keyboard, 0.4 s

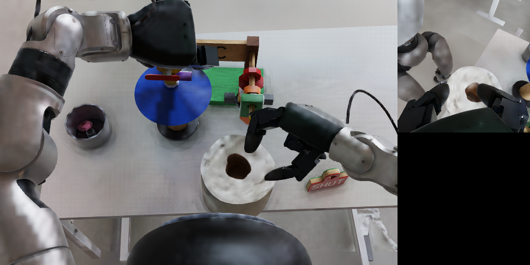R 73 606 263, -67 66 -34, -53 -10 84, 37, tips -15 63 132, -16 110 130, -50 44 61. L -52 539 392, -2 99 17, 100 4 -7, 51, tips 31 55 123, 33 115 129, 53 42 46. Camera 766, -3 89 46, 100 3 0

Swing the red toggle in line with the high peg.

R> d7 r10 w1 k7 e10 j11 x8 thumb 0 2 0 index 1 -2 0 L> d1 z7
